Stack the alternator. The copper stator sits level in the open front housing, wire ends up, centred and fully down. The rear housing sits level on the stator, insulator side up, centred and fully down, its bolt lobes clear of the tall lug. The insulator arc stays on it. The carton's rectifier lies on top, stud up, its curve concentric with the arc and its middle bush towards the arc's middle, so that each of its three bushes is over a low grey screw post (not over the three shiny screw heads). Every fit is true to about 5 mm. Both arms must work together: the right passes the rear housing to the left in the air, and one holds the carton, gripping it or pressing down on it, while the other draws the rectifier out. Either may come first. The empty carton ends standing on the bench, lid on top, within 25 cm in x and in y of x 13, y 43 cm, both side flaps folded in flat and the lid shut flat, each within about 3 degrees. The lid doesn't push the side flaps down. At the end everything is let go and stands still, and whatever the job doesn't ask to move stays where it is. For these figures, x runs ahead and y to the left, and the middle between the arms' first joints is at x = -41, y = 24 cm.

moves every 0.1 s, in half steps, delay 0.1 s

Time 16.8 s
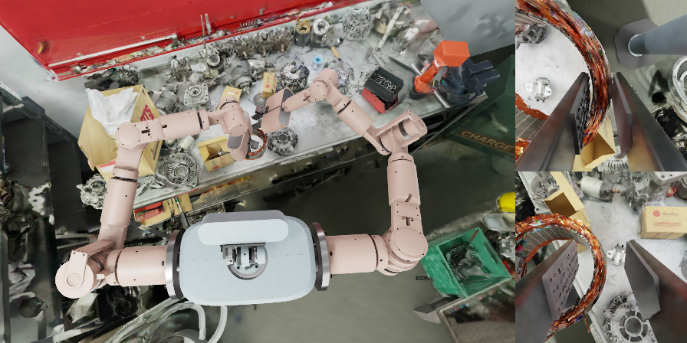C570 R494742390439579511520502598050e602701347 L488754360513599495478499403018e414666335

R515434515502500500507 L500464500
R506478506 L500488500
hold
hold
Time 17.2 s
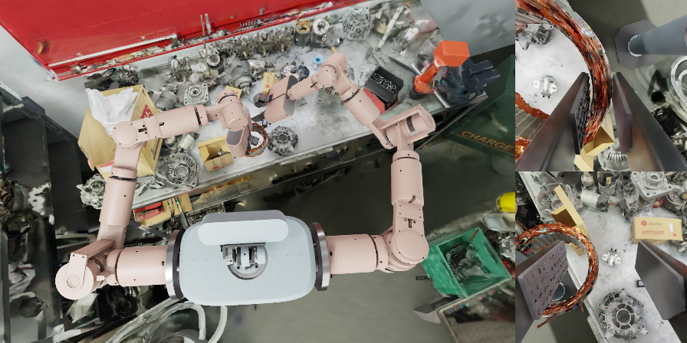C570 R496732392439578512521501598056e602694348 L488750360513599496478499403018e414663334

hold
L496500498500498502490e498500500
L483496489496494504490e486502503
L463490480494488504490e468504508
L443484475492480506490e447506511
L427478472492476508490e435508513
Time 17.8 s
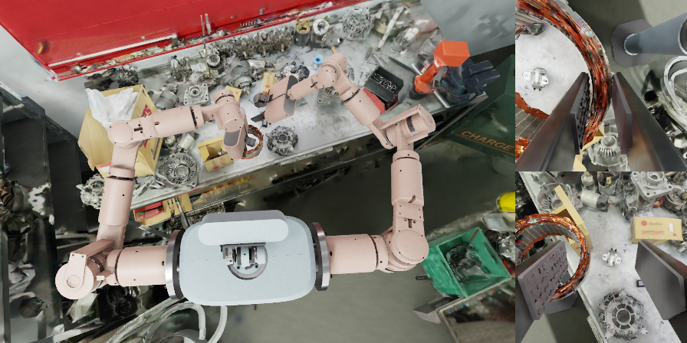C570 R496732392439578512521501598056e602694348 L481748357510599493487494401018e408664335

L415474472492474510490e425512510
L403468475496470510490e417516510
L397466483499466510490e410518505
L392464489504466508490e408520501
